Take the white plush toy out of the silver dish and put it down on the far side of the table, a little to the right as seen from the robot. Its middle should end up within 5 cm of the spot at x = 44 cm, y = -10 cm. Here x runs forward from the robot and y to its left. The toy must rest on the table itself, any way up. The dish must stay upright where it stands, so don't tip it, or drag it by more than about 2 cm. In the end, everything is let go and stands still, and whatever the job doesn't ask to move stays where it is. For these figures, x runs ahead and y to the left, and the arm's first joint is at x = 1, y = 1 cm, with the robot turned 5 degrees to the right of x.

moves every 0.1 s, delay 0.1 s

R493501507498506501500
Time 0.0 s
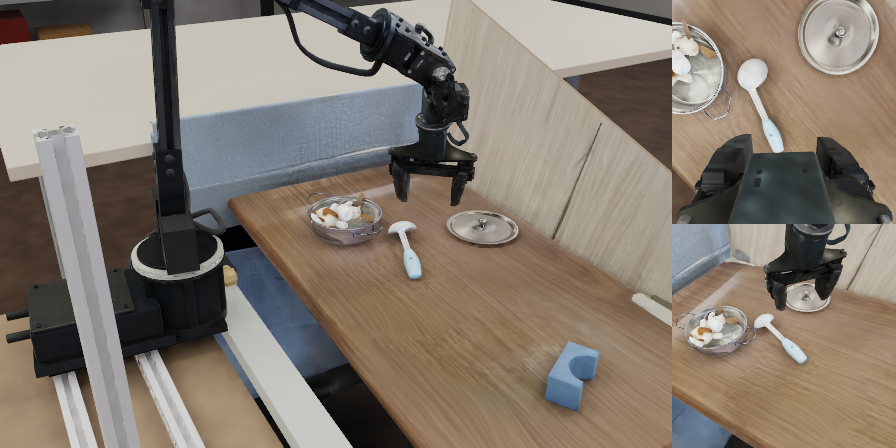C528 R526587431505597522403500523052

R486501516498513502500
R474504525495519503500
R465505534493524504500
R460506538493524505500
R460508539493525505500
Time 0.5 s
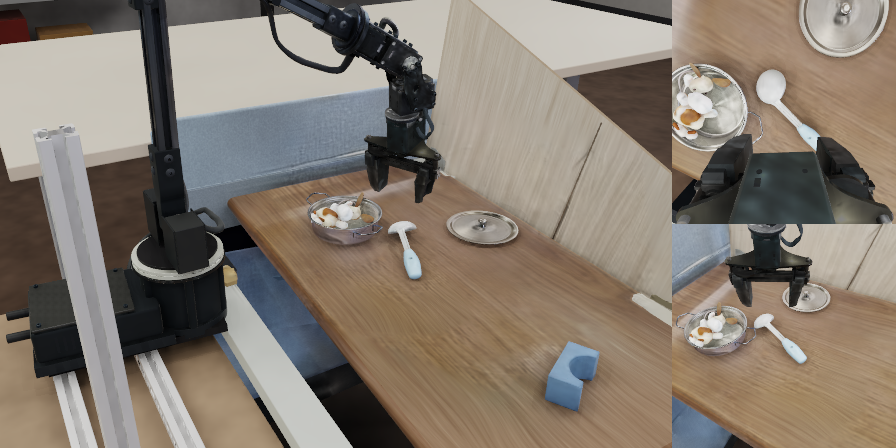C528 R515589441505599511424496565052

R461513537493525505500
R461517536492524505500
R471523526494514504500
R481528516496503503500
R492522509
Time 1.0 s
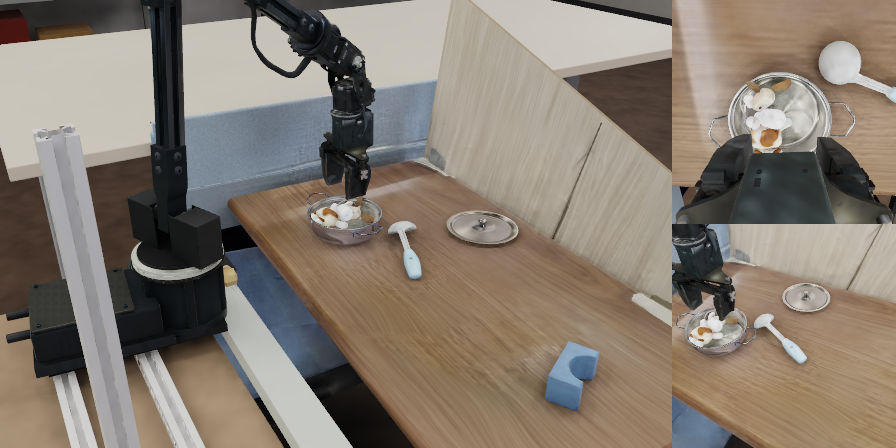C528 R501596454500600501452499588052

R497516504
R499508502
R498505501
R498503502
R499502502
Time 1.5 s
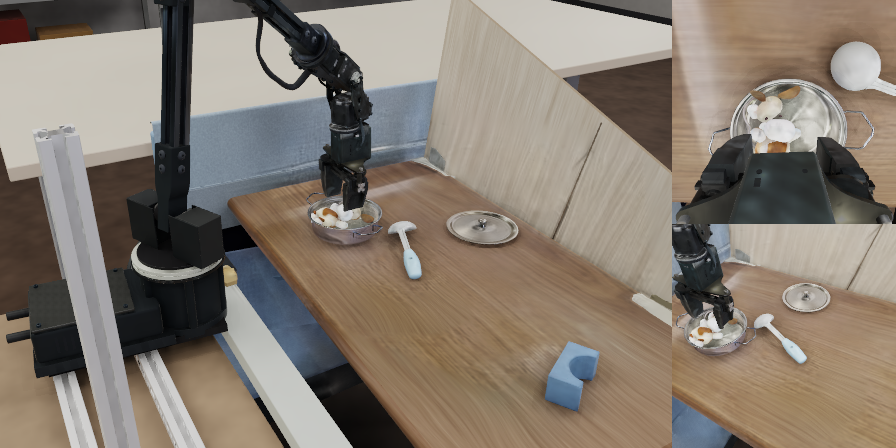C528 R501601455500600501453499588052

R498502502
R498502502
R499501502
R499501501
hold
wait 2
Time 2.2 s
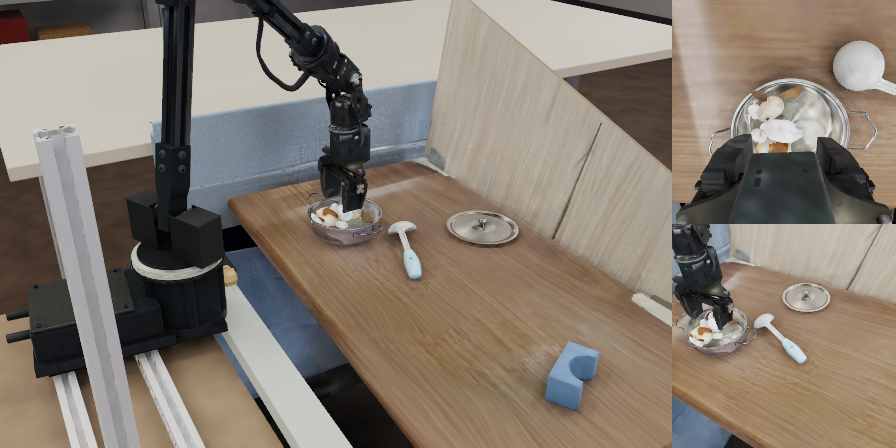C528 R500601455500600500453500588052

R499503500
R499505502
R498507501
R498507500
R498507500
R499507499
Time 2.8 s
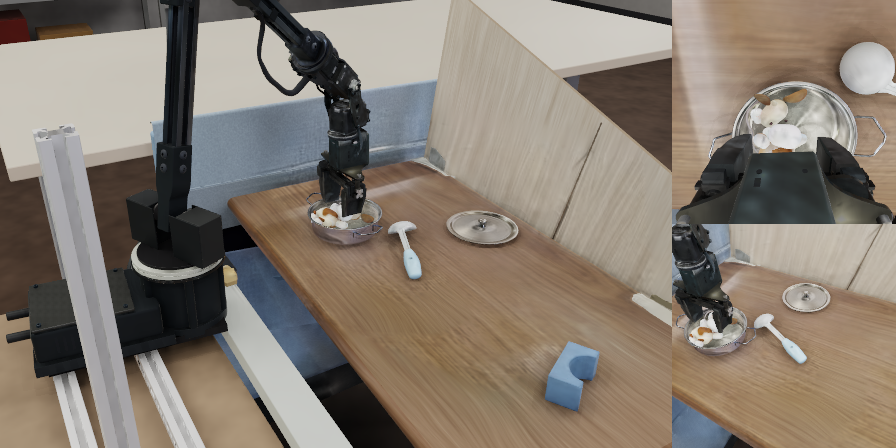C528 R500604456500600501453500588052

R499508498
R499509499
R499509499
R499508499
R499508498
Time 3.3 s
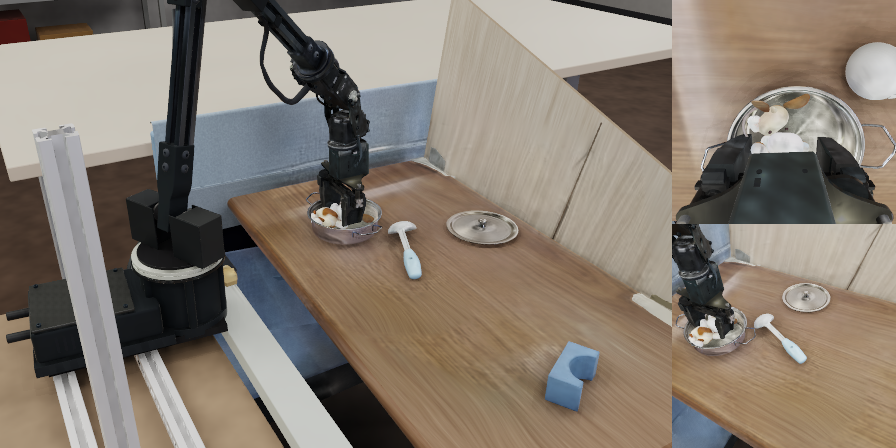C528 R500607456501600501452500588052

R500508499
R499508499
R499505498500501500494
R499502498500500500494
R499501499500500500488
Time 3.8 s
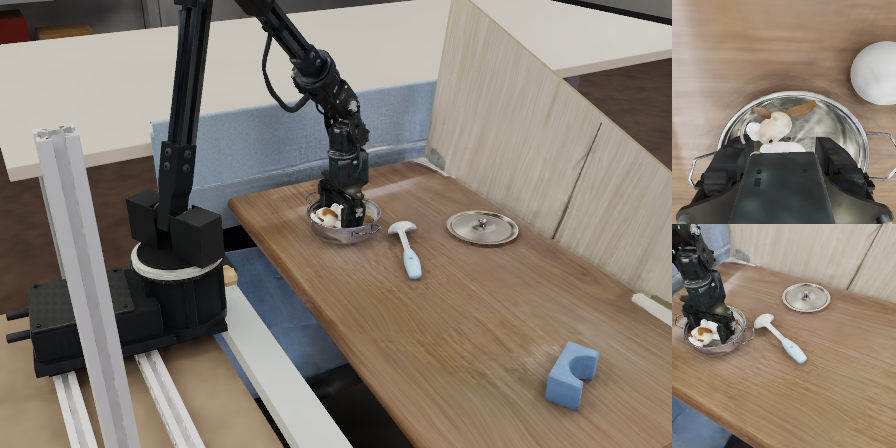C528 R500610456501600500453500588047

R499500499500500500488
R499500500500500500488
R499500499500500501488
R499500499500500501494
R500500500500500500494
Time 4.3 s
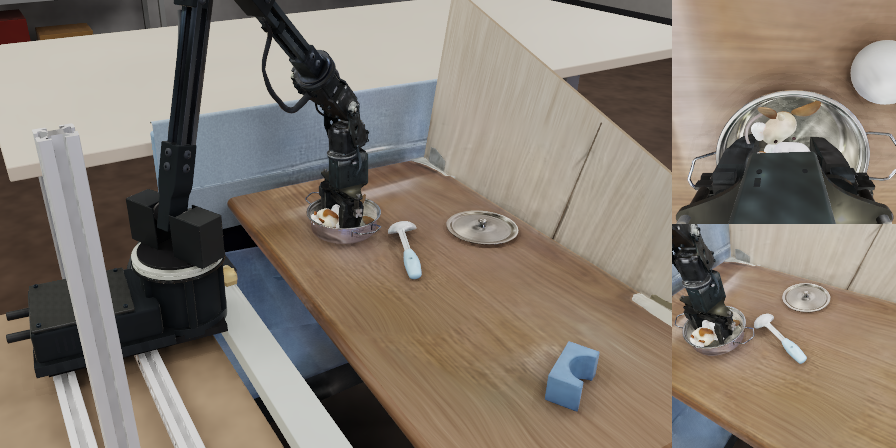C528 R500610456501600501453500588040

R500500500499500500494
R500500500500500500504
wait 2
R503493502
R505486503
R507477502
R509470501
R511470500
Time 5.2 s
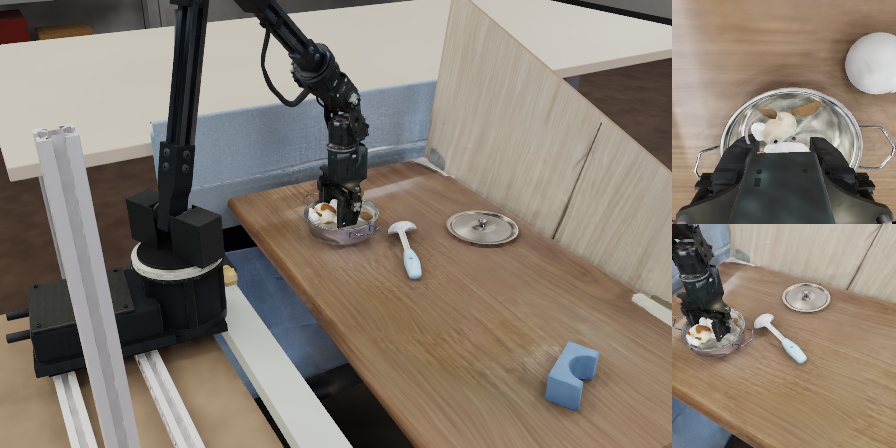C528 R499606455498600498453501588040

R512475499
R510485500
R506493500
R503497501
R503497501
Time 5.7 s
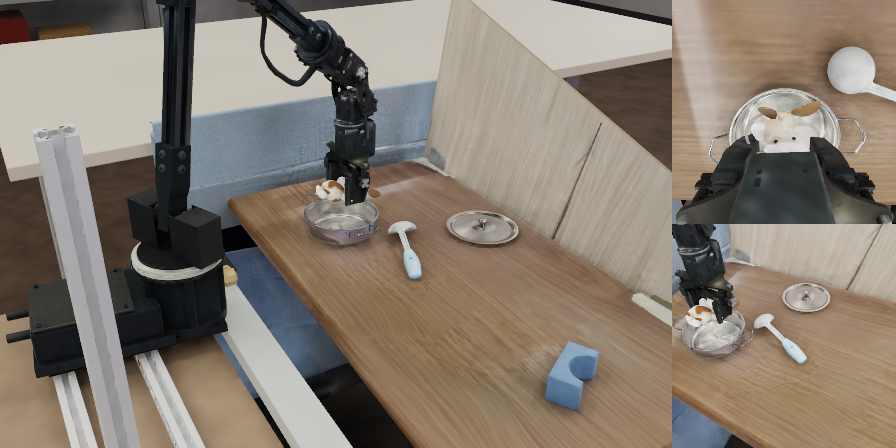C528 R502599455499600499453500588040

R503497501
R503497501
R502498501
R502498500
hold
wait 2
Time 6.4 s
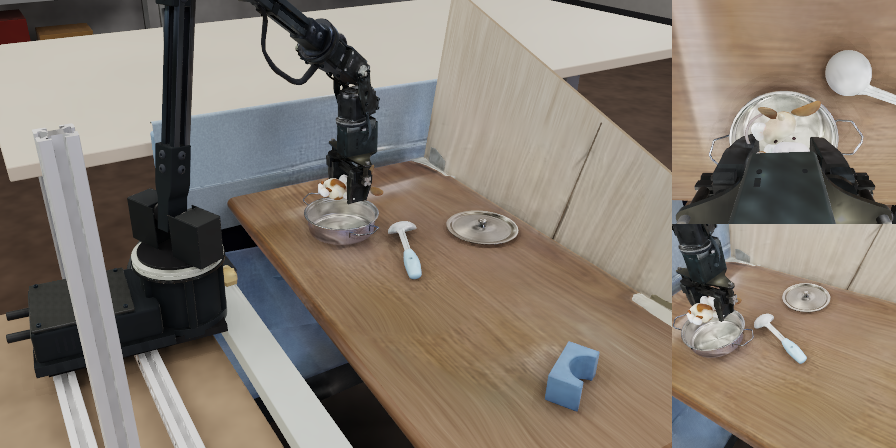C528 R502599455499600500453500588040

hold
R510499495
R520498489
R538497480
R549498474
R555500470499503500500
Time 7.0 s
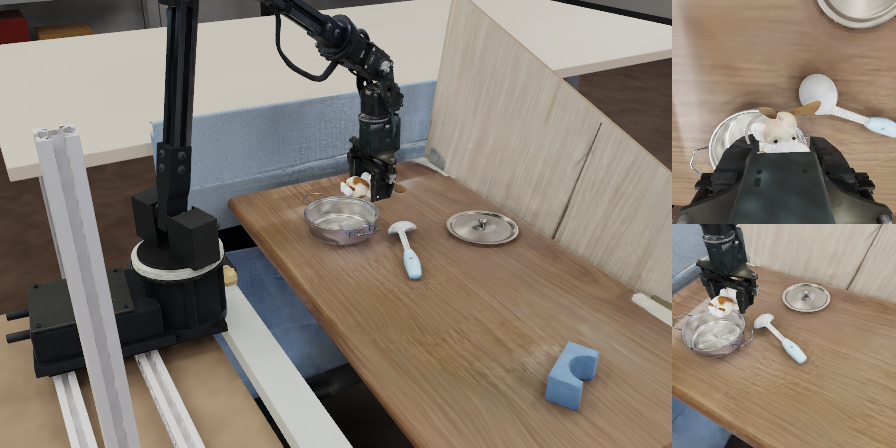C528 R513596451501600501450499587040

R554502469499503501500
R553504470
R553505470
R553508470
R552511470
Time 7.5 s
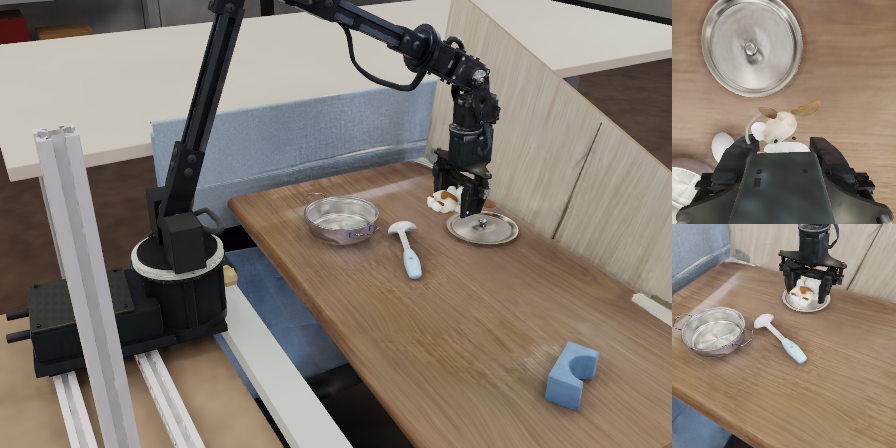C528 R542595436501600500451500587040

R551518470
R549524471
R534531479
R522535485
R509529493
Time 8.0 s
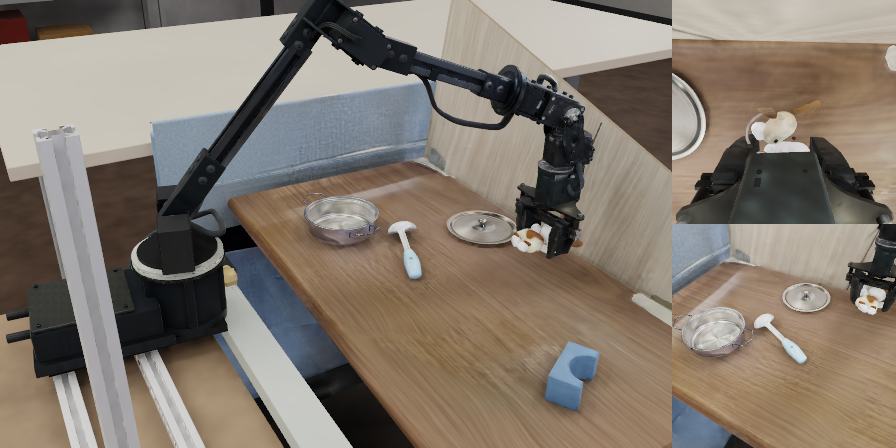C528 R562605424499600500453500588040

R503522497
R501513500
R501508501
R500505501
R500505501
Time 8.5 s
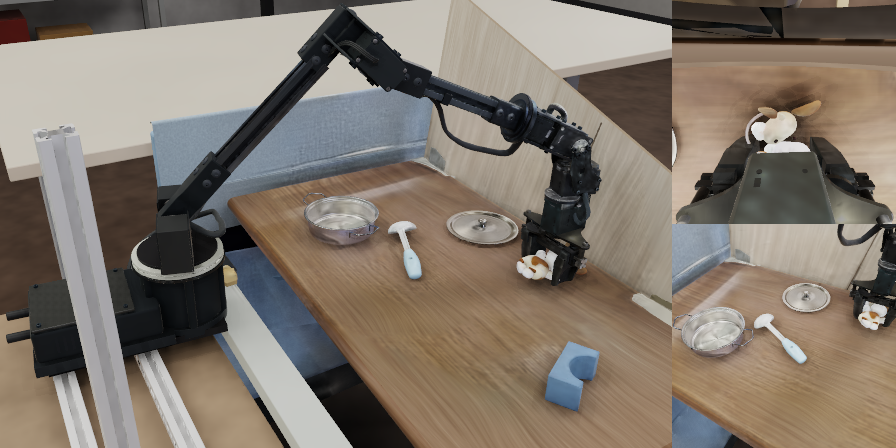C528 R563610424499600500453500588040

R500504501
R499504501
R500504501
R500503501
R500502500
hold
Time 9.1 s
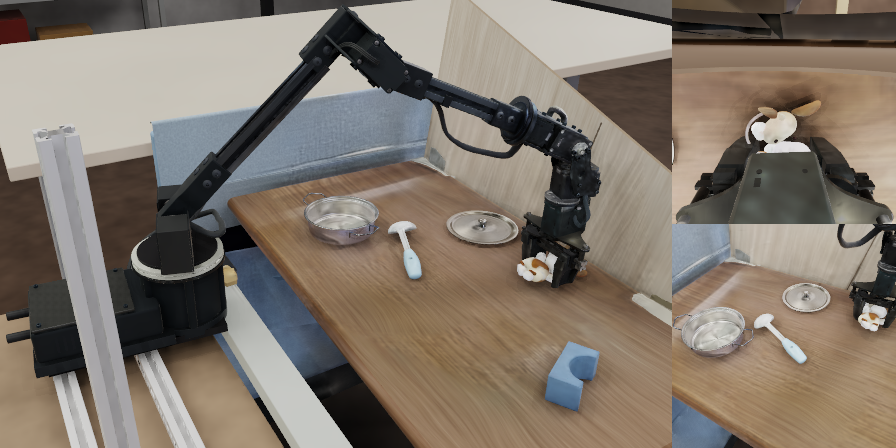C528 R563611424499600500453500588040

hold
R500499501500500500514
R499499500500500500512
R500498500500500500508
R501497499
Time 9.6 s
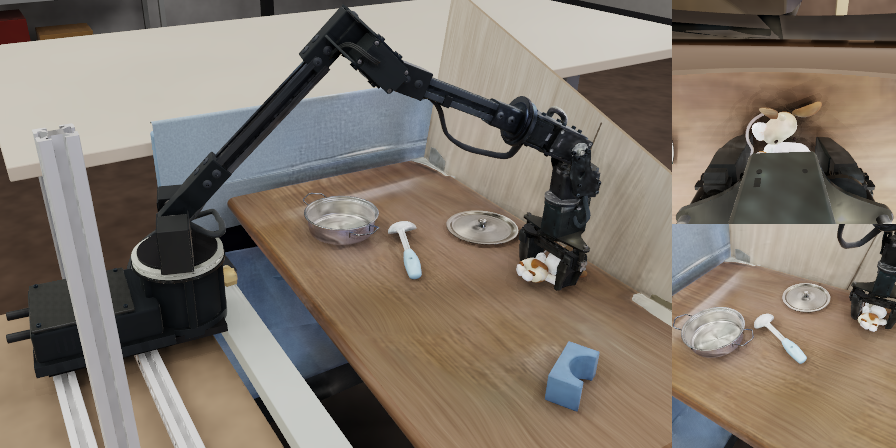C528 R563611424499600500453500588050

R501489500
R503482500
R501468500
R499458500
R494457499
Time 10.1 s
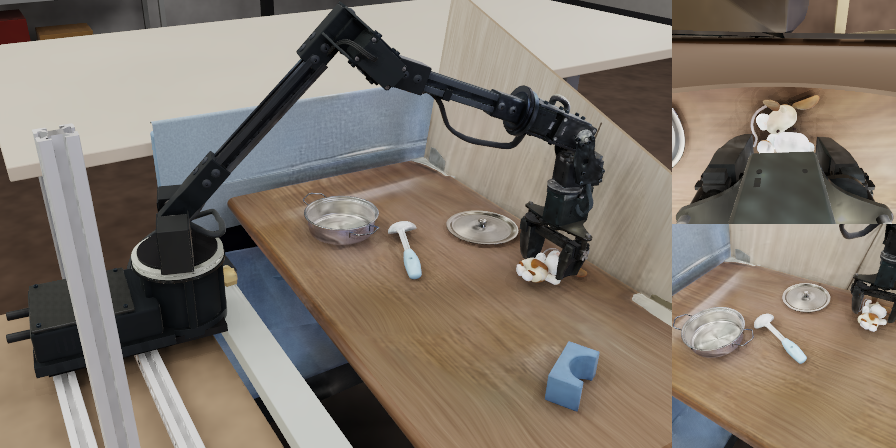C528 R563605424497600500453499588051

R490462496
R491479497
R495492498
R497498499
R497499499
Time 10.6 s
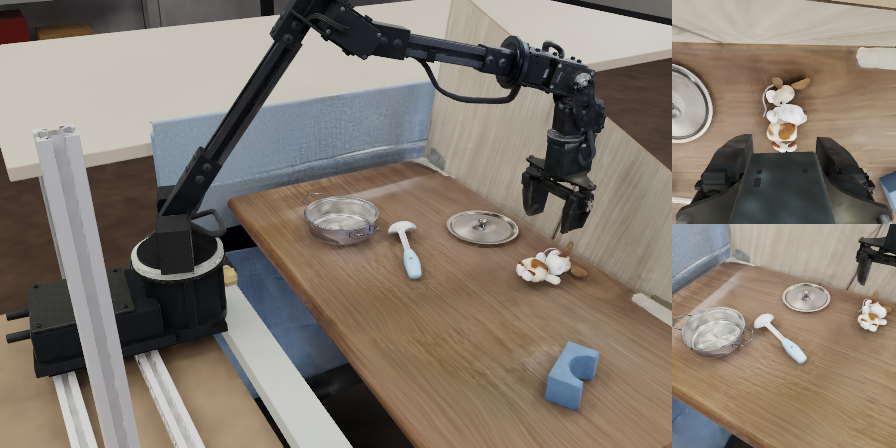C528 R562592424503600501453500588051

R497500499
R497500499
R498499500
R498500500
hold
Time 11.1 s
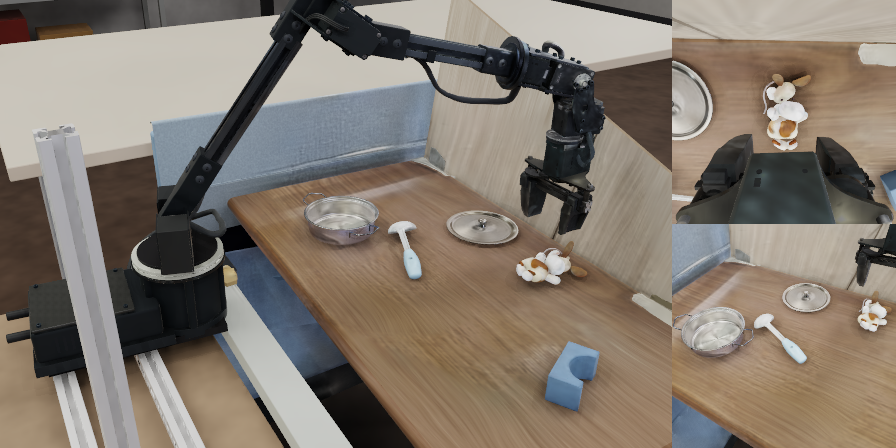C528 R561592424501600501453500588051

hold
hold
hold
hold
hold
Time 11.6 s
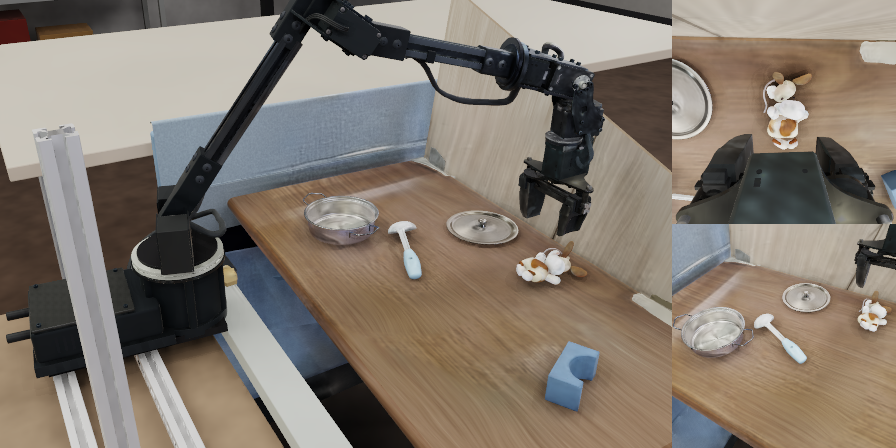C528 R561592424501600500453500588051

hold
hold
hold
hold
hold
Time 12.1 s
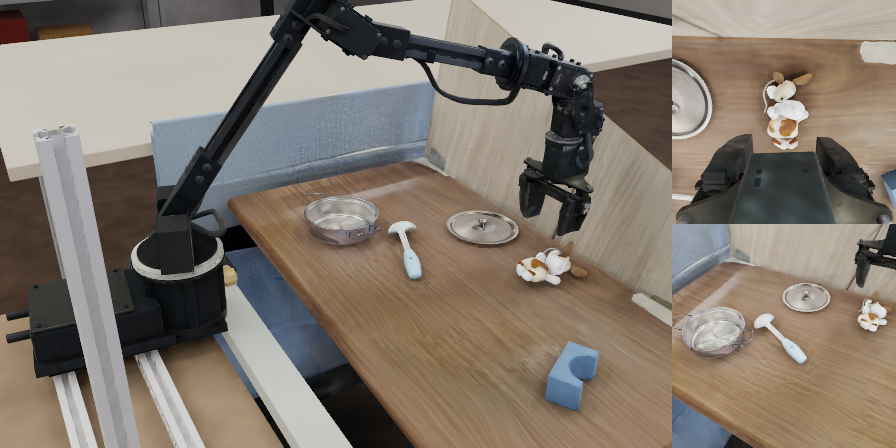C528 R561592424501600500453500588051

hold
hold
hold
hold
hold
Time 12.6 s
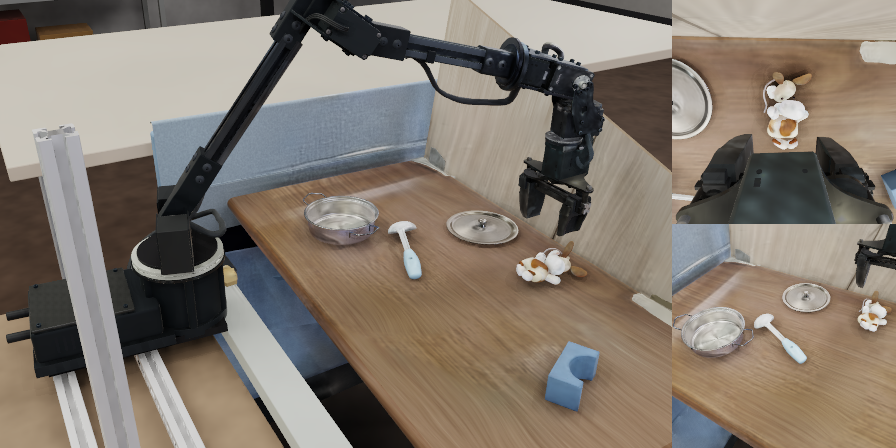C528 R561592424501600500453500588051

done
